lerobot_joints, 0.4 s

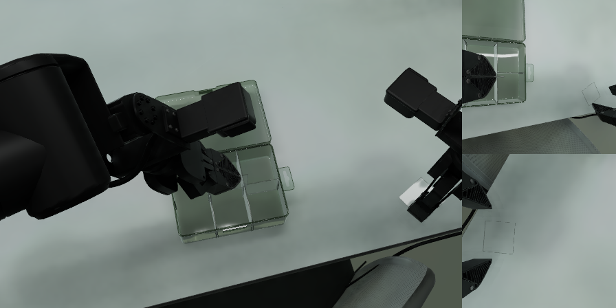R joints -65 -67 84 -104 -99 69 -24, 339 -331 48, 1 0 -100, 53 -85 1, 66. L joints -77 31 -96 -102 46 46 -29, 408 -43 112, -3 -50 -87, -100 5 0, 1. Camera 149 19 845, 37 -9 -93, -24 -97 0
{"right_j1.pos": -64.5, "right_j2.pos": -66.6, "right_j3.pos": 84.4, "right_j4.pos": -104.5, "right_j5.pos": -98.9, "right_j6.pos": 69.0, "right_j7.pos": -24.1, "right_grip.pos": 61, "left_j1.pos": -77.4, "left_j2.pos": 30.8, "left_j3.pos": -95.5, "left_j4.pos": -102.0, "left_j5.pos": 46.2, "left_j6.pos": 46.1, "left_j7.pos": -29.0, "left_grip.pos": 1}

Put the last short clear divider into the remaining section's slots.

{"right_j1.pos": -63.7, "right_j2.pos": -65.7, "right_j3.pos": 84.9, "right_j4.pos": -102.5, "right_j5.pos": -99.5, "right_j6.pos": 67.6, "right_j7.pos": -24.9, "right_grip.pos": 61, "left_j1.pos": -77.4, "left_j2.pos": 30.8, "left_j3.pos": -95.6, "left_j4.pos": -101.8, "left_j5.pos": 46.1, "left_j6.pos": 45.9, "left_j7.pos": -29.1, "left_grip.pos": 0}
